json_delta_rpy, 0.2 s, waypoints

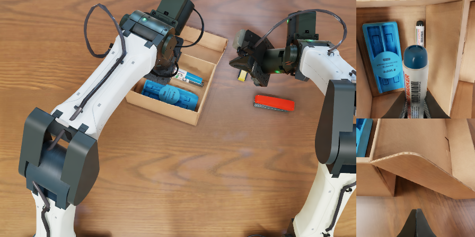R 450 -151 73, 27 72 -64, 94 -34 2, 0. L 410 25 150, 27 -8 -96, 88 -38 28, 14. Camera 22 23 914, 32 -3 -95, -3 -100 3

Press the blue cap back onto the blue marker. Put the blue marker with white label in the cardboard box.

{"right": {"position": {"x": -3.3, "y": -2.1, "z": -5.2}, "rotation": {"roll": 1.1, "pitch": 1.9, "yaw": 0.1}}, "left": {"position": {"x": 3.2, "y": 7.6, "z": 0.1}, "rotation": {"roll": 2.5, "pitch": -0.9, "yaw": 0.5}, "grip": 0.00}}
